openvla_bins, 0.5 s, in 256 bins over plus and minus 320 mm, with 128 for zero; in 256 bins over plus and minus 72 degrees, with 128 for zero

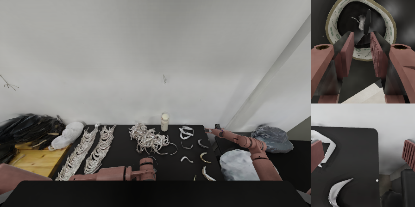R 444 205 868, -2 3 100, 100 -3 2, 81. L -38 501 670, 1 75 66, 76 42 -49, 19. Base. Camera 884, 0 -75 -66

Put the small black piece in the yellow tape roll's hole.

128 128 128 128 128 128 255 127 137 134 128 128 128 0 128 128 128
